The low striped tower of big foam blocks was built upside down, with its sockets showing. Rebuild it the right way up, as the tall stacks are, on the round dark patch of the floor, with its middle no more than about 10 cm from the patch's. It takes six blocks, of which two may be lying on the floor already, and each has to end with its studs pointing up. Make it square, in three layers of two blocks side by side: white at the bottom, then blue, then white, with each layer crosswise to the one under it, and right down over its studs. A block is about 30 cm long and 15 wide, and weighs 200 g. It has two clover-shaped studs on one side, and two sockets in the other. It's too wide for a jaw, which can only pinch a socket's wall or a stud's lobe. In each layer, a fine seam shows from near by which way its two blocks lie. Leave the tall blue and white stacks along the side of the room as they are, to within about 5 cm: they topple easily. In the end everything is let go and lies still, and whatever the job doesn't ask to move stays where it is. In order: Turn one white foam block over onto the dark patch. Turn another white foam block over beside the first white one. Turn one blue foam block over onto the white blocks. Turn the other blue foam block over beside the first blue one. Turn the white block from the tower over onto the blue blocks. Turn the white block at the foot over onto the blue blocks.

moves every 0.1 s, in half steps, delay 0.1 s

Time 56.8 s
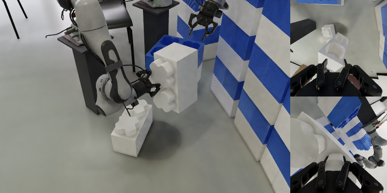C542 R509710524575503566449439560055e433599522 L554676553459579454588521458064e550549667

R484540513468490523490 L503528572517468504500
R484544513465488525490 L505530576517466504500
R483540511468490522490 L503528568515468505500
R484542513468488523490 L501532573517468504500
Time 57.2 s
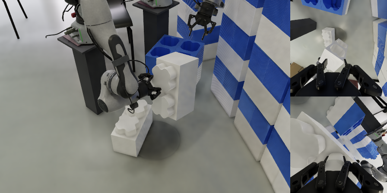C542 R510718523572521567454442567055e438595524 L556682564465582455593524472064e548547669

R486548512467488524490 L502534575517466504500
R485544510468490523490 L501530566517468504500
R485548510467490524490 L500534571517466504500
R484552509467490524490 L501536573517464504500
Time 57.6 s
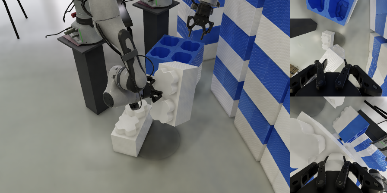C542 R511727524565538565458447574055e444593527 L557689574471586458596526487064e547546670

R483548507470490521490 L500532565514468503500
R486550508468490522490 L499536567516468502500
R487556505466492522490 L497538568516466502500
R487550505468492522490 L497536562514466503500
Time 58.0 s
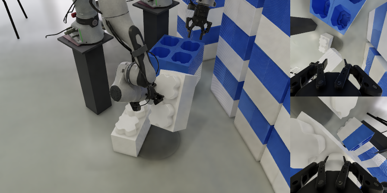C542 R511738524556557560460455580055e452591531 L559696587478590461597526505064e547546670

R488554507468492522490 L493542563517466504500
R487558505466492522490 L493548563517464504500
R484552504470492521490 L491546553514468503500
R483560507468492522490 L490552556516466502500
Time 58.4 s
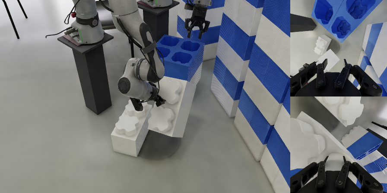C542 R512747525548570553463462585055e458592535 L560702597483592465595525519064e548546670

R483570507467490524490 L491556558517466504500
R481564506470492521490 L491550549514472503500
R481572507468490523490 L491554553514470503500
R481578506467490524490 L493558557516468502500
